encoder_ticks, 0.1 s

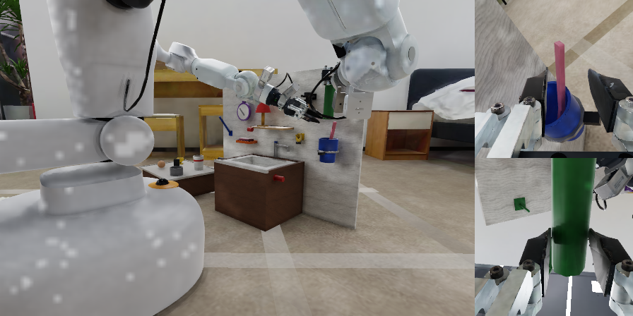R joints -10 -10 -60 96 -87 -41 50, 430 -377 522, 71 70 0, -70 71 0, 28. L joints -22 -74 76 -83 -59 9 -7, 579 -245 414, 46 -77 -43, -86 -28 -42, 32. Camera -212 -768 448, 62 76 -18, 77 -63 0
1933,1936,1368,3136,1063,1576,2616,28,1792,1207,2912,1098,1374,2152,1966,32

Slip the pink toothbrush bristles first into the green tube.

1933,1936,1368,3136,1063,1576,2616,13,1804,1223,2926,1170,1415,2023,2072,31
